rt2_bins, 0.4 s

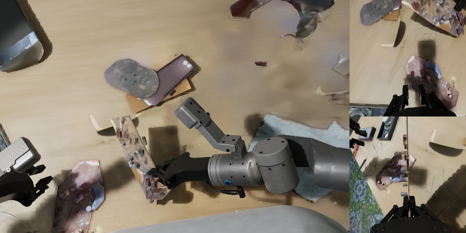R 242 48 111, 16 79 -59, 60 -55 -58, 2. L 260 263 139, 28 -50 -82, -87 -49 0, 20. Camera 122 25 920, 27 -4 -96, -14 -99 0

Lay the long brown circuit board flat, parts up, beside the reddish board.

0 114 138 112 137 184 114 255 128 128 128 128 128 128 184
